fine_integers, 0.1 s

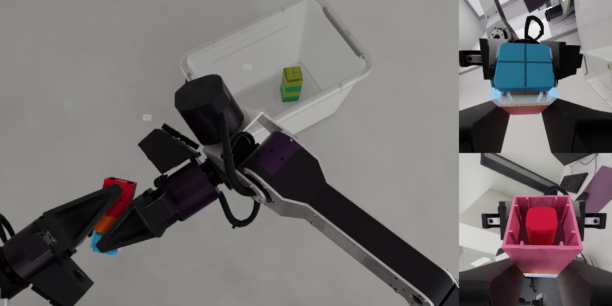R 208 140 345, -45 86 -24, 44 -3 -90, 31. L 258 132 368, 49 -83 25, 43 -2 -90, 31. Camera 49 11 946, 40 -2 -92, -5 -100 0
20760,14043,34462,-16505,-7639,736,3117,25770,13157,36820,-1318,15823,-18515,3136

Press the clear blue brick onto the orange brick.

22528,13939,35052,-16487,-7572,267,0,25601,13093,36491,-1289,15942,-18529,0
